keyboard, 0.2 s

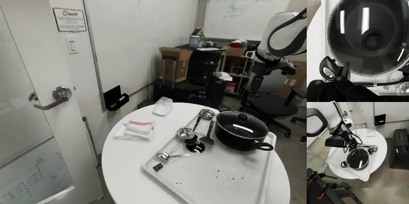R 473 312 644, -2 100 4, -57 2 -82, 89. Camera 593, 0 48 88, 100 -1 0

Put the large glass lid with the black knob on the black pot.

esc
